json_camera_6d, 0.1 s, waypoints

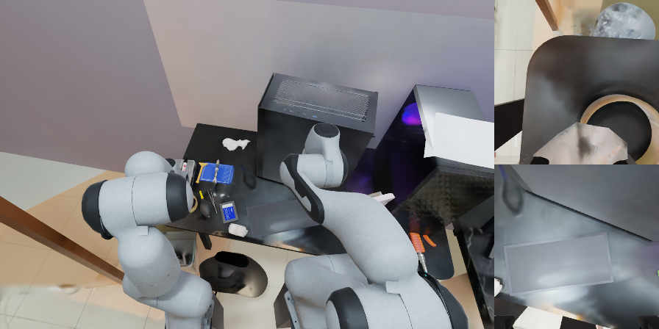R 216 61 985, -1 56 83, 100 -4 4, 78. L -288 174 1182, 0 63 78, 14 -77 62, 34. Camera 1159, -1 -56 -83
{"right": {"position": [0.216, 0.061, 0.985], "rotation": [-0.054, -0.829, 0.557, 0.998, -0.038, 0.040], "gripper": 0.078}, "left": {"position": [-0.288, 0.174, 1.182], "rotation": [-0.990, -0.111, 0.090, 0.143, -0.772, 0.619], "gripper": 0.034}}

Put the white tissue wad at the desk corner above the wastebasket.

{"right": {"position": [0.216, 0.061, 0.985], "rotation": [-0.054, -0.829, 0.557, 0.998, -0.038, 0.040], "gripper": 0.078}, "left": {"position": [-0.310, 0.182, 1.175], "rotation": [-0.984, -0.143, 0.106, 0.178, -0.769, 0.613], "gripper": 0.024}}
